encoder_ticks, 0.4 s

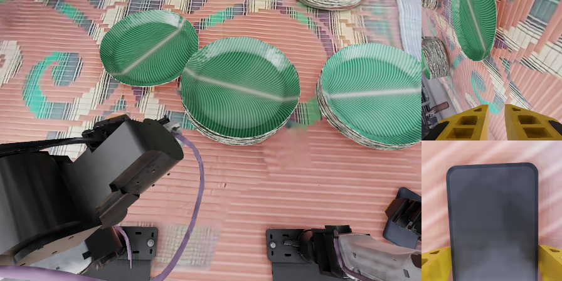R joints -87 83 36 -31 -17 -51, 61 -473 16, 30 -18 -94, -56 -83 -2, 70. L joints -54 53 52 -65 -47 29, 204 155 212, 75 22 -63, -59 -20 -78, 13. Camera 57 -7 557, 35 2 -94, 1 -100 -2
1061,2989,2457,1693,1857,1469,70,1438,2652,2634,1303,1513,2376,13

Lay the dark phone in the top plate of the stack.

1059,2947,2507,1606,1852,1468,64,1438,2652,2634,1303,1514,2376,12
